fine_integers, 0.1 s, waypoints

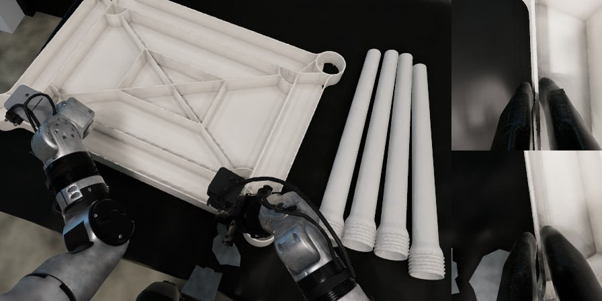R 270 36 38, 4 60 -80, 100 -5 1, 3. L 291 366 42, 5 54 -84, 100 -6 1, 3. Camera 89 -38 714, 39 15 -91, 35 -94 0
26966,3599,3794,-19025,-18144,-6552,348,29148,36600,4157,-19676,-18512,-5886,349

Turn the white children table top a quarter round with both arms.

24437,7453,5294,-19493,-17023,-8117,0,30774,40210,5157,-20576,-17199,-7306,0
